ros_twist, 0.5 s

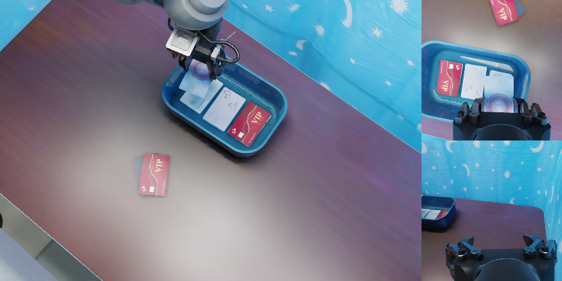R 295 -335 228, 78 22 -59, 27 -96 0, 89. L 510 105 103, 0 0 -100, -27 96 0, 53. Camera 166 -211 1092, 24 20 -95, 64 -77 0

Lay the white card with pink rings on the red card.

right_twist: {linear: {x: 0.000, y: 0.000, z: 0.000}, angular: {x: 0.00, y: 0.00, z: 0.00}}
right_gripper: {position: 0.089}
left_twist: {linear: {x: -0.066, y: -0.018, z: -0.003}, angular: {x: -0.01, y: -0.01, z: 0.00}}
left_gripper: {position: 0.050}
